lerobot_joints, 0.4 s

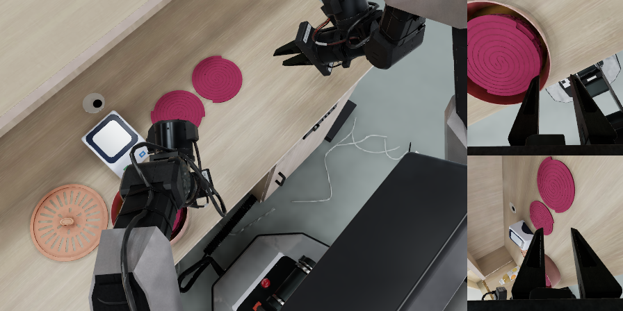R joints -12 111 -28 -51 29 64, 388 -345 143, 69 29 -66, -61 -26 -75, 27. L joints -44 141 -116 45 12 -9, 353 -4 109, 12 -8 -99, -55 -84 0, 30. Camera 171 62 856, 21 -24 -95, -75 -66 0
{"right_j1.pos": -11.8, "right_j2.pos": 111.5, "right_j3.pos": -27.7, "right_j4.pos": -51.2, "right_j5.pos": 28.5, "right_j6.pos": 64.4, "right_grip.pos": 25, "left_j1.pos": -44.2, "left_j2.pos": 141.1, "left_j3.pos": -115.6, "left_j4.pos": 45.2, "left_j5.pos": 11.6, "left_j6.pos": -8.9, "left_grip.pos": 28}

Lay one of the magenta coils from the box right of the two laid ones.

{"right_j1.pos": -12.0, "right_j2.pos": 111.7, "right_j3.pos": -27.5, "right_j4.pos": -51.4, "right_j5.pos": 28.6, "right_j6.pos": 64.5, "right_grip.pos": 24, "left_j1.pos": -44.0, "left_j2.pos": 141.8, "left_j3.pos": -113.6, "left_j4.pos": 42.5, "left_j5.pos": 11.6, "left_j6.pos": -8.8, "left_grip.pos": 28}
